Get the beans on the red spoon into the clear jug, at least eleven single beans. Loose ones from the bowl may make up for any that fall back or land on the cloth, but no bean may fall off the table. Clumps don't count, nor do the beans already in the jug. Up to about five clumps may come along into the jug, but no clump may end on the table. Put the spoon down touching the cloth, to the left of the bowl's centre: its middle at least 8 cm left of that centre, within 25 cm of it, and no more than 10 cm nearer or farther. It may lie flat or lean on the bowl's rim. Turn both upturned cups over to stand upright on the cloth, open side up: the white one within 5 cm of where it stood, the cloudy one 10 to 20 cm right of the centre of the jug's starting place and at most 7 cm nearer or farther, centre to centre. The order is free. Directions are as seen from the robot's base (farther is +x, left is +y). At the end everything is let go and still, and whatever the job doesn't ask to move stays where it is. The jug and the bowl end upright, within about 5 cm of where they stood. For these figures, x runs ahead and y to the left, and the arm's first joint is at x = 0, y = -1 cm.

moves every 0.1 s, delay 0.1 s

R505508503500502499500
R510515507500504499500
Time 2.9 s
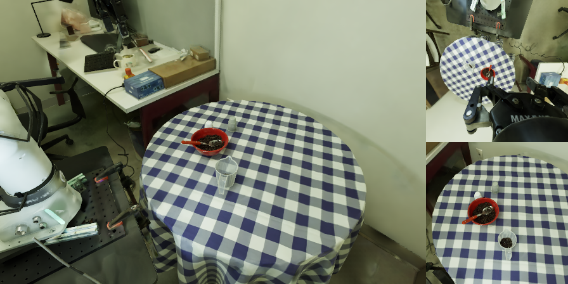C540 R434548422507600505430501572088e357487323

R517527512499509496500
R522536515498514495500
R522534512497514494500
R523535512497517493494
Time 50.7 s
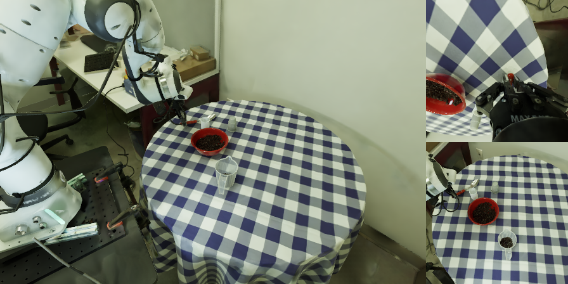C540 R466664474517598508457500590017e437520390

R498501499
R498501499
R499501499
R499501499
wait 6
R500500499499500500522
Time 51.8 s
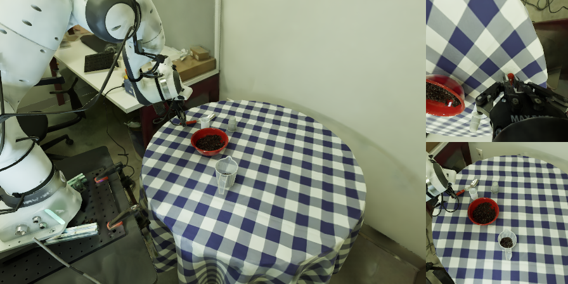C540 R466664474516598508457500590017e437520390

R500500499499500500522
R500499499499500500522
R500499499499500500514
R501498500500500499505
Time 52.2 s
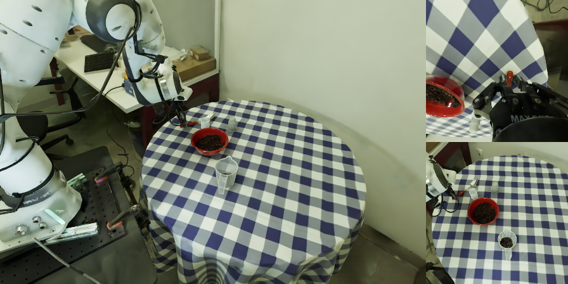C540 R466665474516598508457500590039e437520390

R501498500
R501498500
R501498500
R502498499
R502498499
R502497500
R501497500
R502489500
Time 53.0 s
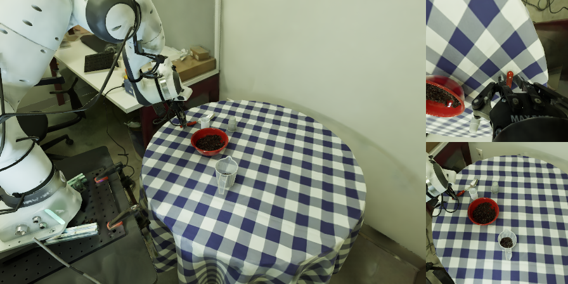C540 R466665474517598508457500590039e437520390

R504481500
R512466499499504499511
R518455497499508498511
R523453495498514495522
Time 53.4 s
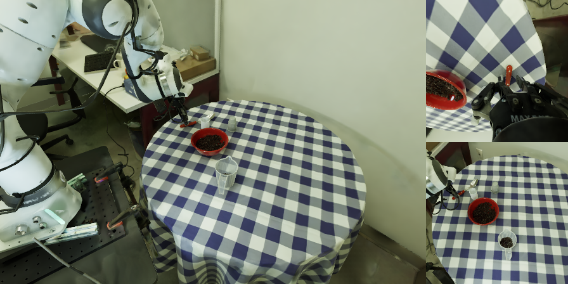C540 R470658476520598508460501592050e435516389

R525456494498519493513
R526465493498522492524
R527472495499524492516
R531479497499525492517
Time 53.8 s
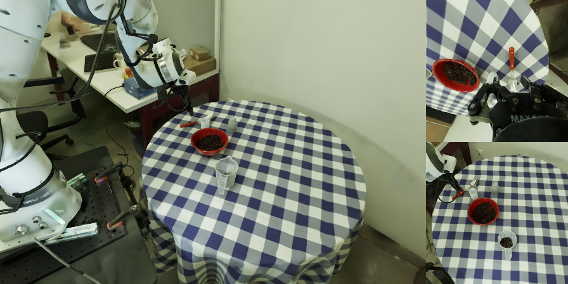C540 R479645474530595503479504598068e431510387

R534482498499525491512
R537487499499525491500
R538490500499525491500
R539494500499525491500
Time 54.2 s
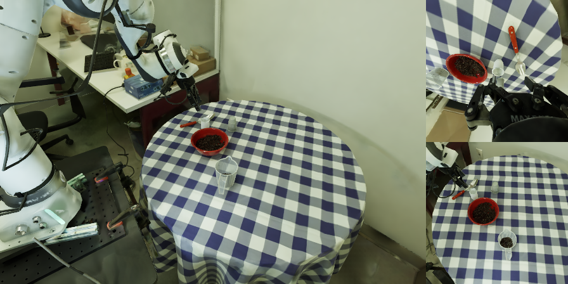C540 R489638473540592495502505600080e428509389

R540500502499525492500
R540507503499525492500
R541513503499525493500
R539519504499524494500
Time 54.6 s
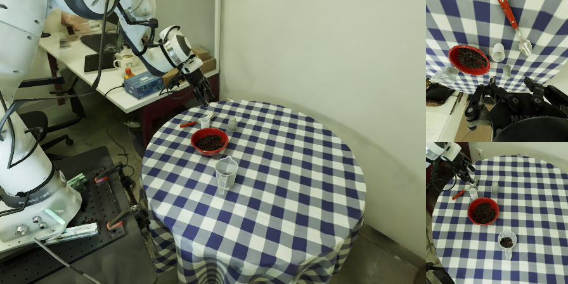C540 R504632472549585482531503595080e427514394

R535523504499521495500
R529524504499518496500
R523526504499513498500
R517526504499509500500
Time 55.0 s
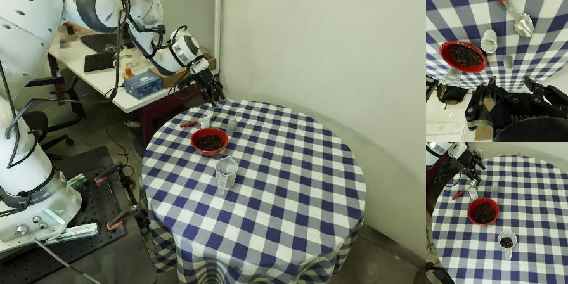C540 R513634471552581473547500588080e429521398

R513525503499507502500
R510524501499506503500
R508522500499505503500
R506522500499504503500e504522510
